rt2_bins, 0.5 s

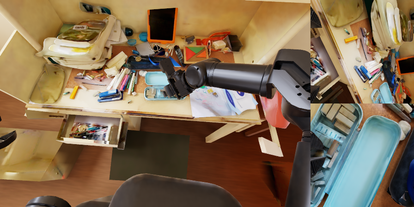R 518 -20 26, 29 19 -94, 54 -84 0, 12. L 262 539 201, 69 -43 -59, -50 -86 4, 94. Camera 148 19 714, 41 3 -91, 7 -100 0

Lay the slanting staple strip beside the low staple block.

0 127 128 140 128 128 127 236 128 128 128 128 128 128 0
